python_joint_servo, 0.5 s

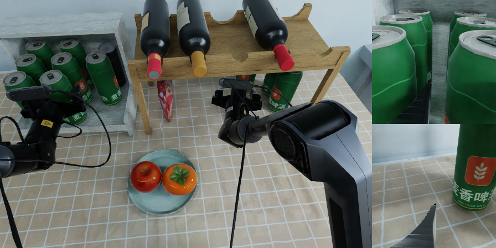R joints 20 129 -67 51 -51 -27, 542 -238 62, 91 -30 -27, -31 -95 1, 81. L joints -6 108 -48 -11 -49 3, 503 268 160, 99 3 -13, 3 -100 0, 89. Camera 13 -37 595, 62 -4 -79, -10 -99 -3
right.servo_j([0.344, 2.255, -1.170, 0.882, -0.889, -0.475])
right.gripper.move(0.081)
left.servo_j([-0.098, 1.882, -0.841, -0.190, -0.857, 0.059])
left.gripper.move(0.089)

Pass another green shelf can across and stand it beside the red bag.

right.servo_j([0.387, 2.138, -0.959, 0.632, -0.919, -0.309])
right.gripper.move(0.082)
left.servo_j([-0.098, 1.892, -0.877, -0.192, -0.821, 0.055])
left.gripper.move(0.050)
